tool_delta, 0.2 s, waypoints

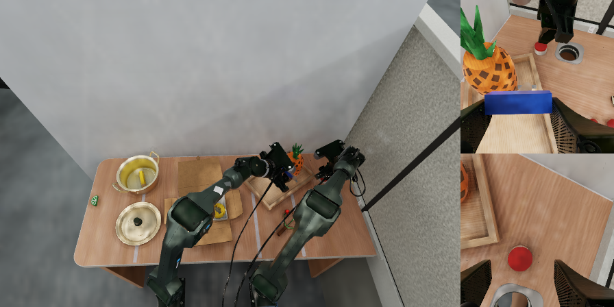R 395 923 540, 0 95 31, 90 -13 41, 56. L 199 849 491, 66 69 29, 40 -1 -91, 56. Camera 1001, 0 83 56, 100 0 0

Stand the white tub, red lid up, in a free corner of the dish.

R501502505506502496499 L501500501500500500484
